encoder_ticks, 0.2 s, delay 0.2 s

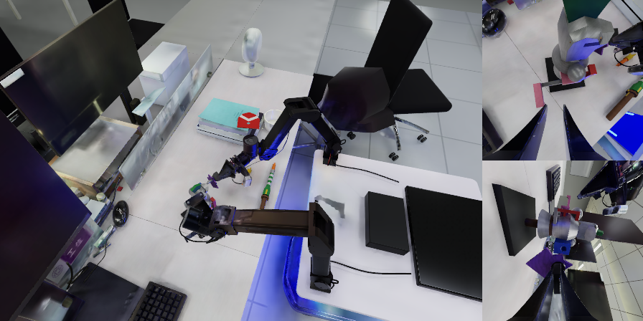R joints 30 124 62 64 -28 -100, 446 38 114, 53 85 -3, -12 11 99, 10. L joints 4 99 85 -49 25 38, 424 257 158, 40 -40 -82, -65 -76 6, 24. Camera 201 627 1023, 16 -60 -79, -97 -26 0
2391,3464,2748,2774,1728,913,10,2093,3170,3020,1486,2333,2481,24

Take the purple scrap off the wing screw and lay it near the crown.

2383,3376,2654,2798,1488,912,0,2053,3149,2966,1410,2553,2765,44
